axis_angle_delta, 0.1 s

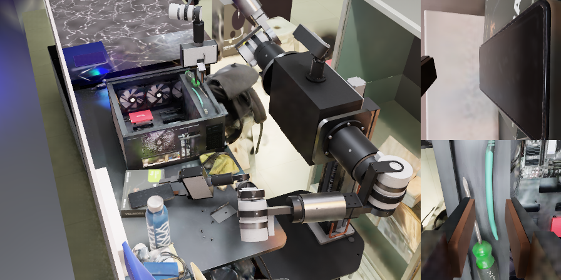R 301 -370 300, 0 0 -100, 100 -9 0, 20. L 551 -43 81, 87 -40 -27, -29 1 -96, 73. Camera 821 1153 1392, -26 -70 -66, -94 35 0

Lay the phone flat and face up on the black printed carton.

right position: 0.0 0.0 0.0; gripper: 1.8
left position: -0.6 0.1 -0.9; rotation: -0.21 0.85 0.49 0.3; gripper: 7.4
